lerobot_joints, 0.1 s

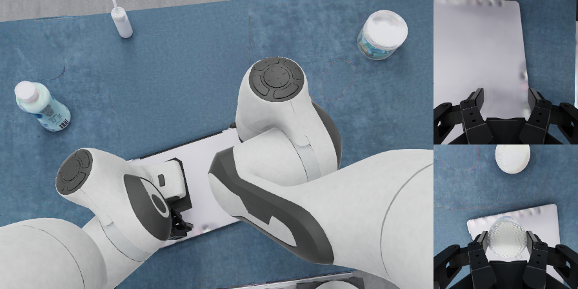R joints 13 -10 11 -160 4 150 63, 349 -105 124, 0 0 -100, -100 -4 0, 52. L joints -21 -6 -15 -168 -71 155 66, 246 52 67, -10 -38 -92, -98 -14 17, 61. Camera 142 -8 900, 28 -3 -96, -10 -99 0
{"right_j1.pos": 12.6, "right_j2.pos": -10.0, "right_j3.pos": 11.0, "right_j4.pos": -159.9, "right_j5.pos": 3.6, "right_j6.pos": 149.7, "right_j7.pos": 63.0, "right_grip.pos": 61, "left_j1.pos": -20.9, "left_j2.pos": -5.9, "left_j3.pos": -15.2, "left_j4.pos": -168.4, "left_j5.pos": -71.2, "left_j6.pos": 155.5, "left_j7.pos": 66.5, "left_grip.pos": 72}

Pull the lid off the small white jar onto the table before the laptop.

{"right_j1.pos": 14.5, "right_j2.pos": -7.5, "right_j3.pos": 14.0, "right_j4.pos": -158.5, "right_j5.pos": 3.8, "right_j6.pos": 150.9, "right_j7.pos": 67.9, "right_grip.pos": 14, "left_j1.pos": -19.8, "left_j2.pos": -4.8, "left_j3.pos": -12.0, "left_j4.pos": -167.3, "left_j5.pos": -81.1, "left_j6.pos": 152.1, "left_j7.pos": 80.7, "left_grip.pos": 100}
